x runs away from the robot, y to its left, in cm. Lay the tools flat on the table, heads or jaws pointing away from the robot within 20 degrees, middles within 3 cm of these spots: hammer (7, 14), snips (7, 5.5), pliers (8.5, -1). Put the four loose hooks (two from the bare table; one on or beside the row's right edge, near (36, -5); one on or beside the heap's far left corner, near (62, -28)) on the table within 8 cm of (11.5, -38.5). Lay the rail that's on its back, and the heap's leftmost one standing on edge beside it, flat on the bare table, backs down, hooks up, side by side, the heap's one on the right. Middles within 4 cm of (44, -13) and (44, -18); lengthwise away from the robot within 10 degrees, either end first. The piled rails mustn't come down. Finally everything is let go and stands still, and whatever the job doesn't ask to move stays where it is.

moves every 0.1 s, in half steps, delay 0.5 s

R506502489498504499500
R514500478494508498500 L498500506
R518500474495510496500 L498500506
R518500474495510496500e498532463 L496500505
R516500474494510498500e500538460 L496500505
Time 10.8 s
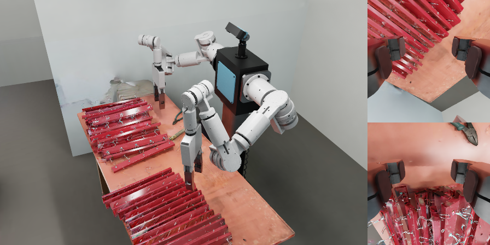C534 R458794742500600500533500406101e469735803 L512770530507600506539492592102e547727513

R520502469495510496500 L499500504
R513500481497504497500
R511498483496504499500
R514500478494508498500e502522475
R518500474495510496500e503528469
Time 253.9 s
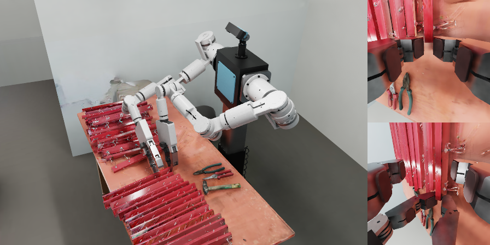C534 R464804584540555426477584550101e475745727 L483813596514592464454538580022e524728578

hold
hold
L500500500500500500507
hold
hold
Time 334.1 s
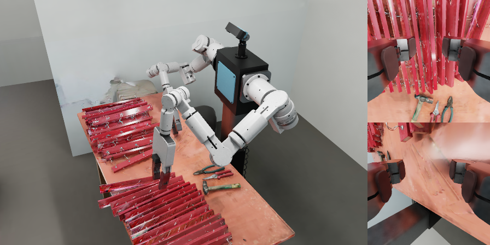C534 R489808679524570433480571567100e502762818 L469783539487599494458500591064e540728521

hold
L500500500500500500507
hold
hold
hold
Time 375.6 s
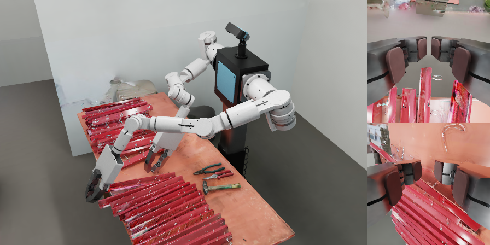C534 R453809587451579464566561543035e483728704 L384802528449582474456500590020e523714554

R502518501 L508528503
R500514500 L511520506
R500512500 L512512509
R500510500 L512506507
R500508500 L516504504
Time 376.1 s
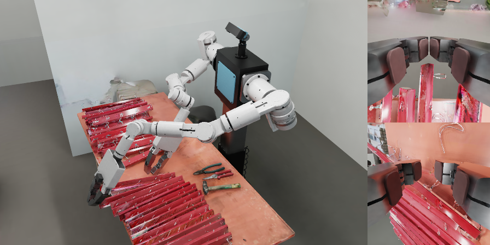C534 R452812587451579464566561543035e484731704 L385809528449582474456500590018e524719553

R510504508501496498500 L515502501
R521502514501494498500 L515502501
R515502512501494498500e505534515 L510500502
R517502512503494499500e508538513 L510502502
R526504518501494496500 L511500500
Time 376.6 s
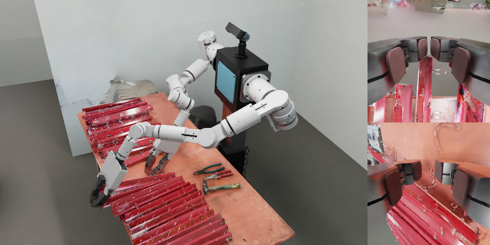C534 R453815587451579464567561543035e485733705 L387812530448582475456500590020e526725550

R519500513 L508500501
R514500514501496498500 L510500502
R520502516503492497500 L512500502
R514502514503494499500 L511502500
R514500514501496498500e500518513 L511502500
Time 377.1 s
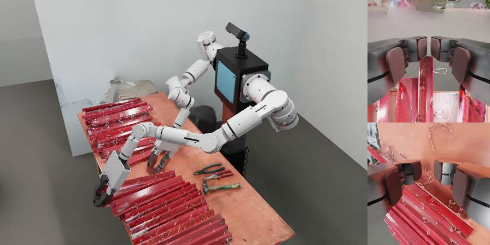C534 R456815590454580462565560547035e484738708 L390812530448582475456500590019e528729546

R520500516501494498500e500522517 L513502500
R517502512501494498500 L508500501
R516502514503492499500
R519502518503492499500
R519502518501492498500
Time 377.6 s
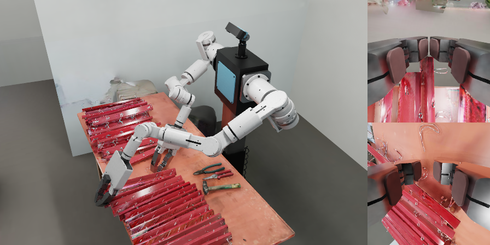C534 R461816593457581461563558551034e482740712 L393812531448582475456500590020e530732543

R517500517501492498500
R515500516501492498500
R514502514500492500500
R512502515502494501500
R512500513503494499500
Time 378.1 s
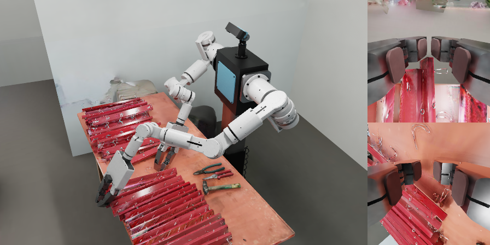C534 R466816597461582459561557556035e481743716 L394812531448582475456500590020e531733542

R513500511501494498500
R511500510500496500500e502516511
R505502508e505516508
R508502507501496498500
R508500507
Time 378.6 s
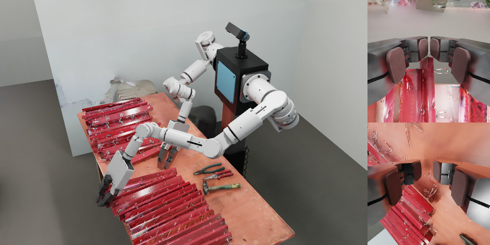C534 R470816600464583457557556560034e479745720 L394812531448582475456500590018e531733542

R505500508500496500500
R506502506
R506502506502498501500
R506500506502496501500
R505500504
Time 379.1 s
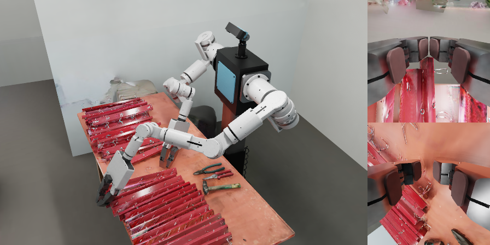C534 R472815603466583456555555563034e479747722 L394812531448582475456500590020e531733542

R502502505e504512506
R505500504e504512506
R508500503501498498500
R503500503
R503500503
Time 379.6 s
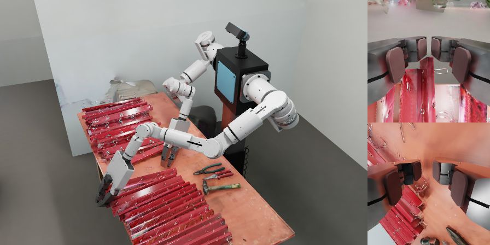C534 R474816604467584456553555565034e478747724 L394812531448582475456500590020e531733542

R503500503500498500500
R503500503
R502500505500498500500
R503502503
R503502503500498500500
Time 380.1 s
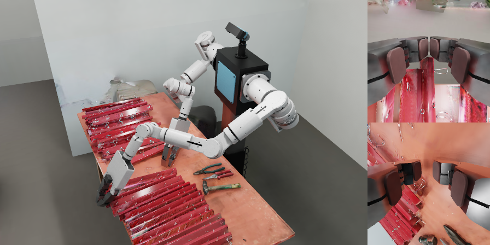C534 R475816605468584456552554565034e479748725 L394812531448582475456500590018e531733542

R505500504
R503500503
hold
hold
hold
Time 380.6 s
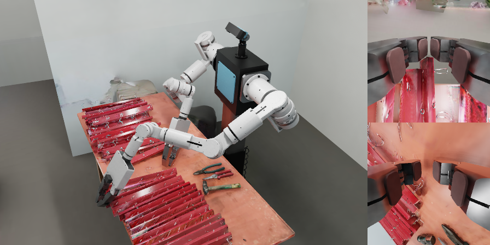C534 R476816606469584455552555566035e478749726 L394812531448582475456500590020e531733542

hold
hold
hold
hold
hold
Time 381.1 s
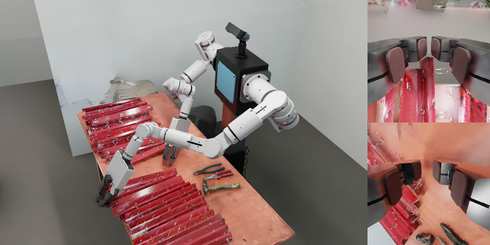C534 R476816606469584455551555566035e478749726 L394812531448582475456500590020e531733542

hold
hold
hold
hold
hold
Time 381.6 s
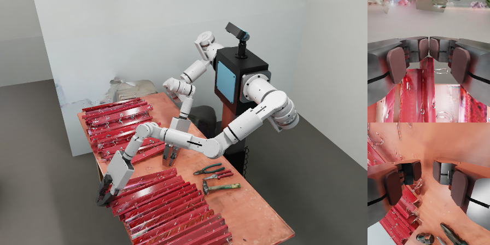C534 R476816606469584455551555566035e478749726 L394812531448582475456500590018e531733542

hold
hold
hold
hold
hold
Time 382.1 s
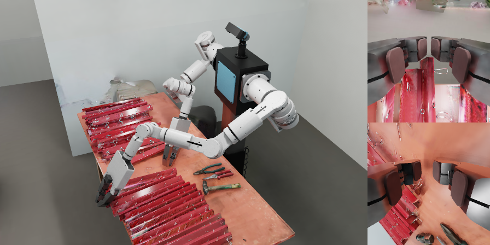C534 R476816606469584455551555566035e478749726 L394812531448582475456500590021e531733542

hold
hold
hold
hold
hold
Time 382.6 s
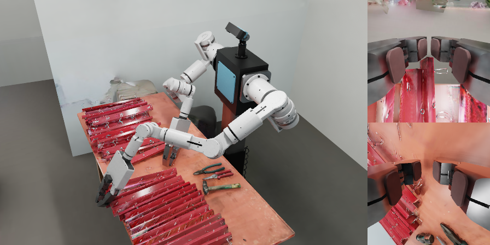C534 R476816606469584455551555566035e478749726 L394812531448582475456500590019e531733542

hold
hold
hold
hold
hold
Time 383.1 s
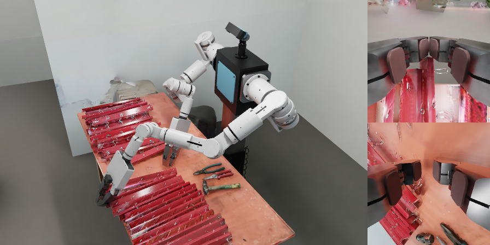C534 R476816606469584455551555566035e478749726 L394812531448582475456500590019e531733542

hold
hold
hold
hold
hold
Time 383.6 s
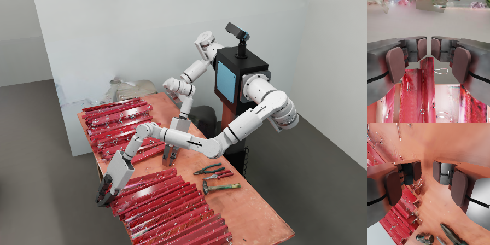C534 R476816606469584455551555566035e478749726 L394812531448582475456500590021e531733542

hold
hold
hold
hold
hold
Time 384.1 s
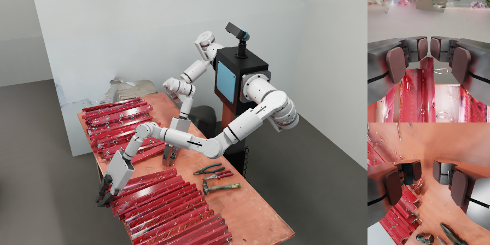C534 R476816606469584455551555566035e478749726 L394812531448582475456500590019e531733542

hold
hold
hold
hold
hold
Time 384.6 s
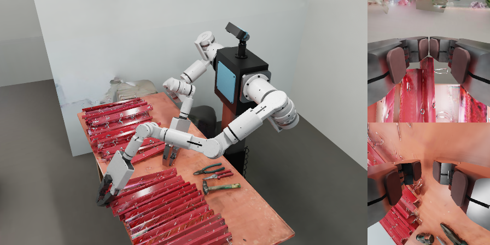C534 R476816606469584455551555566035e478749726 L394812531448582475456500590019e531733542

hold
hold
hold
hold
hold
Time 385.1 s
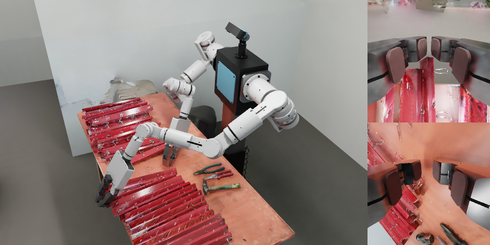C534 R476816606469584455551555566035e478749726 L394812531448582475456500590020e531733542

hold
hold
hold
hold
hold
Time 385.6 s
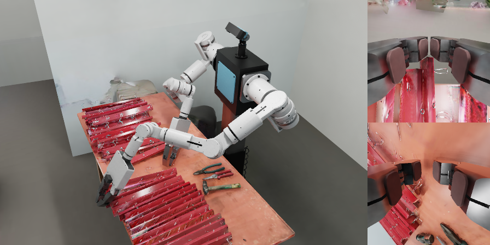C534 R476816606469584455551555567035e478749726 L394812531448582475456500590018e531733542

hold
hold
hold
hold
hold
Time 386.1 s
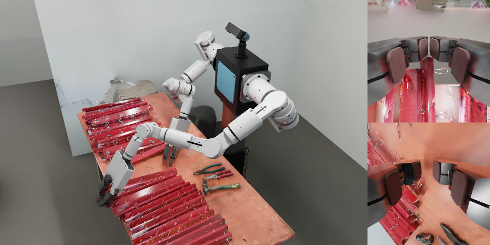C534 R476816606469584455551555567035e478749726 L394812531448582475456500590020e531733542

hold
hold
hold
hold
hold
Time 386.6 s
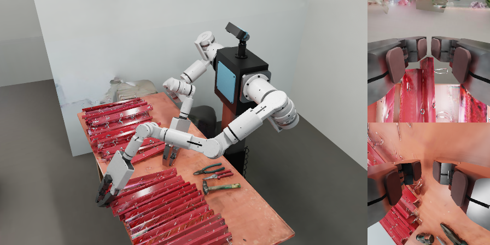C534 R476816606469584455551555567035e478749726 L394812531448582475456500590020e531733542

hold
hold
hold
hold
hold
